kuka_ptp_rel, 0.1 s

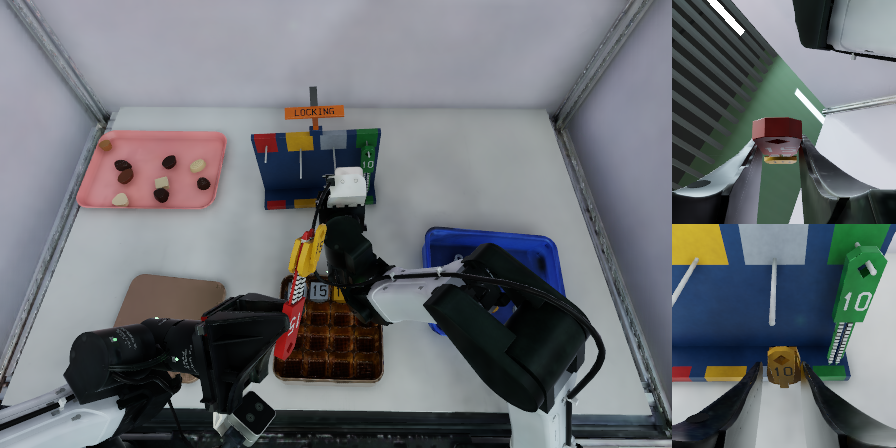R joints 44 119 56 57 41 3, 444 -26 123, 100 5 -6, 5 -100 2, 23. L joints -45 67 18 81 50 107, 132 26 356, -15 -92 35, 63 -36 -69, 26. Camera 27 -23 737, 49 1 -87, 1 -100 0

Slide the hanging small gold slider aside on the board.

R: PTP_REL {A1 -0.03, A2 0.02, A3 -0.09, A4 0.03, A5 -0.04, A6 0.22}
R: GRIP(0.0)
L: GRIP(0.0)
